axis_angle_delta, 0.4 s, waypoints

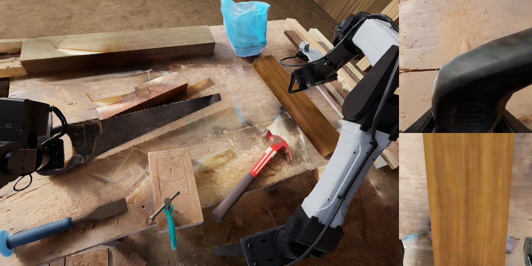R 421 -534 89, 19 4 -98, 16 -99 -1, 98. L 346 256 59, 50 26 -83, 3 -96 -29, 45. Camera 53 1 567, 46 -24 -85, -26 -96 13

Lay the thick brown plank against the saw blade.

right position: 0.0 0.0 -0.2; rotation: -0.11 -0.90 -0.41 0.1
left position: 1.4 -0.8 2.9; rotation: 0.26 -0.95 0.17 23.0; gripper: 0.0
